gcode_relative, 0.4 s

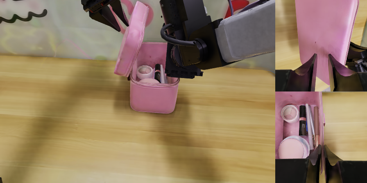R 385 -78 106, 82 -3 -57, -4 -100 0, 5. L 413 68 211, 39 -48 -79, 1 -85 53, 20. Camera -92 -4 458, 74 4 -67, 7 -100 1

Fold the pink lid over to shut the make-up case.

T1 G91 G1 X0.0 Y0.0 Z0.0 A0.0 B0.0 C0.0 S0.0
T2 G91 G1 X-0.9 Y-0.3 Z1.1 A0.1 B0.1 C-0.1 S18.9
